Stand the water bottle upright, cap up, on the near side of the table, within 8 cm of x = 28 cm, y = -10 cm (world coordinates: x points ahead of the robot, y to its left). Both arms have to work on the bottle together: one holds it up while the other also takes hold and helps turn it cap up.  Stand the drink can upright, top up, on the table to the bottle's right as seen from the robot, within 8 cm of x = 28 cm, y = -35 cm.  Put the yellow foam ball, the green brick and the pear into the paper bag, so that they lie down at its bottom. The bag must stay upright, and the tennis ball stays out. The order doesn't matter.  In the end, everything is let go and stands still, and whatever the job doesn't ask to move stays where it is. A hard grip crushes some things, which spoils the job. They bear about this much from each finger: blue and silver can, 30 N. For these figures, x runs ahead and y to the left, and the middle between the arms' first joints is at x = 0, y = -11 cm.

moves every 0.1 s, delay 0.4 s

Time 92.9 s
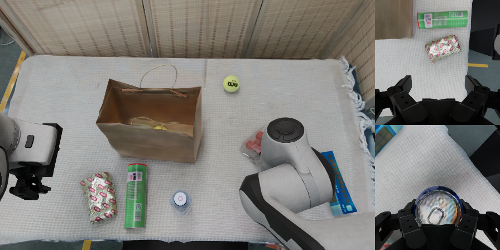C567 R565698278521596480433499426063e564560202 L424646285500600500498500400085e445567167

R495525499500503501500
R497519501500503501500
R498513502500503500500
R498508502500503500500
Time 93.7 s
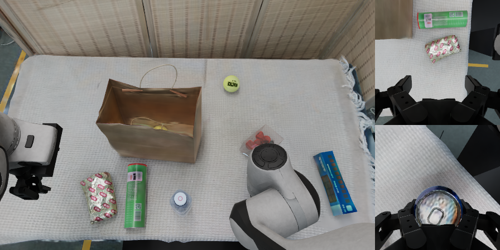C567 R559707269520596480430500428063e563560203 L424646285500600500498500400085e445567167

R498502502499502501522
R499502502499501500522
R500502502499500500510
R500501502
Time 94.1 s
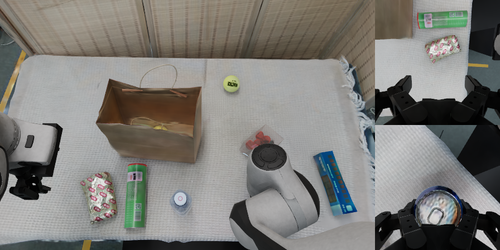C567 R559708269519596481429500429063e562560204 L424646285500600500498500400085e445567167

hold
hold
hold
hold
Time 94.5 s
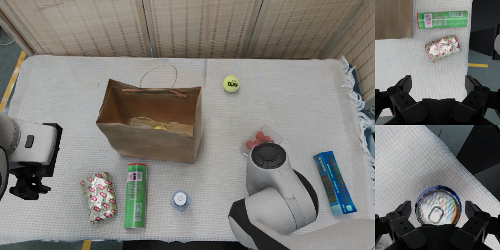C567 R558708270519596480428499430085e562560205 L424646285500600500498500400085e445567167

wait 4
R499495500
R498491501
R496479504
R494467505
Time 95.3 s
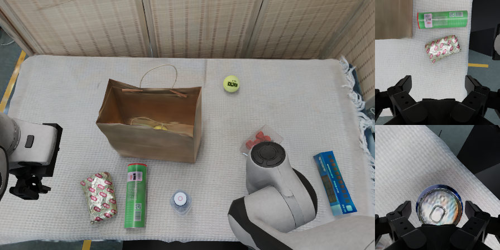C567 R558709270519596480428499430085e561560206 L424646285500600500498500400085e445567167

R491451507
R488439508
R487438507
R488443505
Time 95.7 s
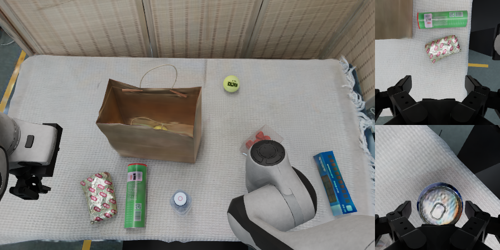C567 R558707271519596479428499430085e562560205 L424646285500600500498500400085e445567167

R490457501
R492470498
R493483495
R495491494
